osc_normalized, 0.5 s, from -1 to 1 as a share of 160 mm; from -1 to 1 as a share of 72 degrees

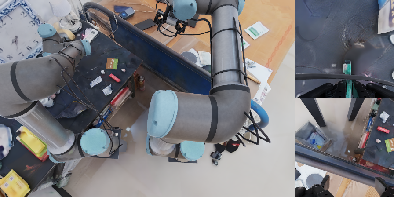R 536 -83 1000, -4 13 -99, 25 96 12, 88. L 485 491 721, -1 0 -100, 55 83 0, 11. Camera -32 -13 1698, 30 1 -95, 5 -100 1

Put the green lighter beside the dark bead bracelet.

[0.000, 0.000, 0.000, 0.000, 0.000, 0.000, -1.00, -0.003, -0.003, 0.001, 0.000, 0.000, 0.002, 1.00]
